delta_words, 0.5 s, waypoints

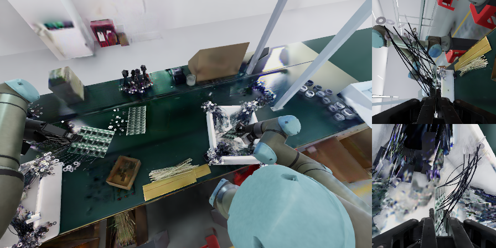R 295 695 361, -28 89 35, -57 -45 69, 18. L -406 462 220, 97 22 -11, -22 97 2, 3. Camera 779, 0 85 52, 100 0 0

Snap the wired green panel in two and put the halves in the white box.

R right 7 down 23 near 11 tipnear 7 tipright 5 open 13 L right 0 close 3
